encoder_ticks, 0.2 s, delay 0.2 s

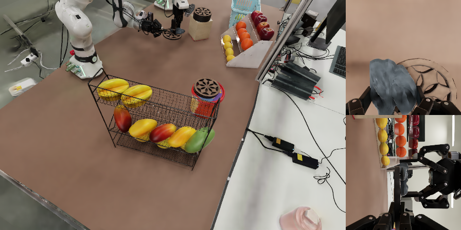R joints 67 36 23 -130 -101 79 72, 267 -58 143, 100 7 1, -1 0 100, 10. L joints -37 25 -24 -108 13 132 -71, 335 -11 152, 1 -3 -100, 7 -100 3, 75. Camera 855 -1143 871, -23 54 -81, 88 47 6
2813,2457,2309,567,900,2944,2873,10,1628,2336,1776,818,2199,3554,1242,75

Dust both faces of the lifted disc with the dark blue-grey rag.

2813,2457,2310,568,901,2947,2873,0,1529,2507,1798,1074,2239,3444,1199,35
